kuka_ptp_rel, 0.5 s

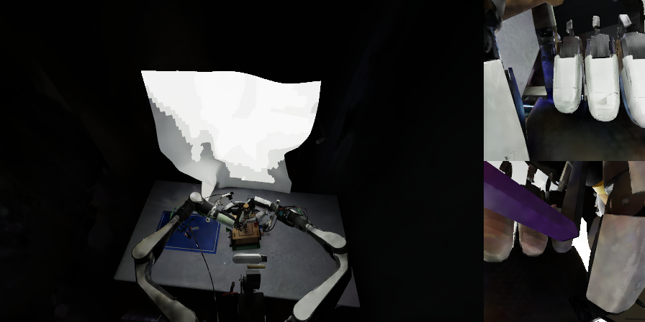R joints -33 -75 89 -38 50 44, 428 -14 211, -52 78 34, -83 -55 1, 23, tips 43 97 69, 47 47 75, 26 76 6, 41 75 -7, 54 72 -21. L joints 5 -70 86 102 -89 75, 430 -20 295, 41 -63 -66, -84 -55 -1, 28, tips 45 -97 68, 45 -44 70, 25 -71 7, 30 -78 -18, 50 -69 -22. Camera -42 23 1209, 64 -3 -77, -3 -100 1

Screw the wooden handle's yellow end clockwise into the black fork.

R: GRIP(0.0)
L: PTP_REL {A1 -0.38, A2 0.44, A3 -0.31, A4 0.04, A5 -0.17, A6 -0.02}
L: GRIP(43.9)
L: SET_thumb({thumb_x -0.5, thumb_y -5.4, thumb_z 1.2})
L: SET_index({index_x -0.2, index_y 5.0, index_z 1.6})
